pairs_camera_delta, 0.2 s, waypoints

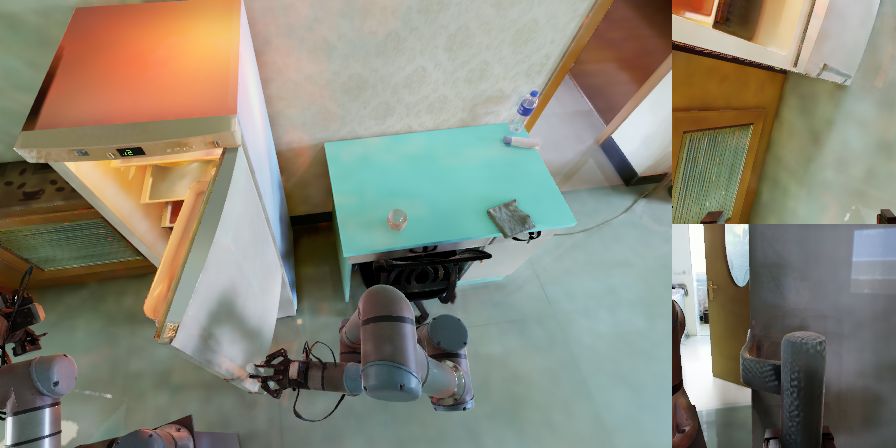R -235 431 1071, -96 5 26, 9 -86 50, 24. L -748 234 912, -23 10 97, 36 93 0, 87. Camera 1331, 0 -50 -86

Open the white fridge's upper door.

R: position x=+19 y=-2 z=-3 rotation rx=-0.1 ry=-0.8 rz=-0.5 grip=-24 | L: position x=+0 y=+0 z=+0 rotation rx=+0.7 ry=-0.1 rz=-3.0
